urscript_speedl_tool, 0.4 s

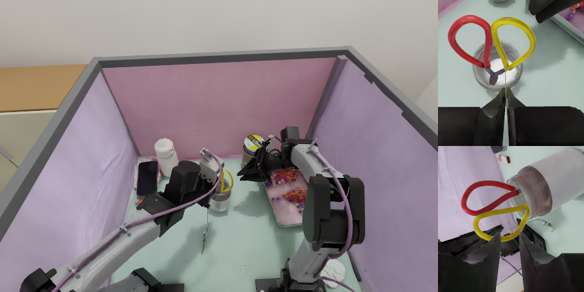R 72 628 434, -84 51 19, 47 85 -24, 21. L -26 630 376, 54 53 66, 78 -1 -62, 1. Camera 806, -1 74 67, 100 1 0

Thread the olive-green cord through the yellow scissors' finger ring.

speedl(in_tool([0.002, -0.001, 0.000, 0.00, 0.00, 0.02]), a=5) # right
rq_move(194) # right
speedl(in_tool([0.002, 0.001, 0.002, 0.00, 0.00, 0.00]), a=5) # left
rq_move(255) # left
